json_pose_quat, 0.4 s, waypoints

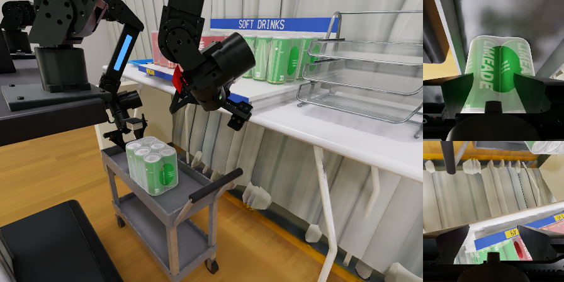R 290 -293 20, 69 42 -59, -29 90 32, 86. L 221 75 -210, 2 -55 -83, 100 9 -3, 55. Camera -86 -667 205, 61 65 -45, 73 -68 2
{"right": {"position": [0.290, -0.293, 0.020], "rotation": [0.403, -0.067, 0.889, 0.208], "gripper": 0.086}, "left": {"position": [0.221, 0.075, -0.210], "rotation": [0.203, 0.642, 0.710, -0.207], "gripper": 0.055}}

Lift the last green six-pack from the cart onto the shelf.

{"right": {"position": [0.263, -0.277, -0.008], "rotation": [0.392, -0.123, 0.875, 0.255]}, "left": {"position": [0.232, 0.017, -0.198], "rotation": [0.243, 0.635, 0.698, -0.224], "gripper": 0.054}}
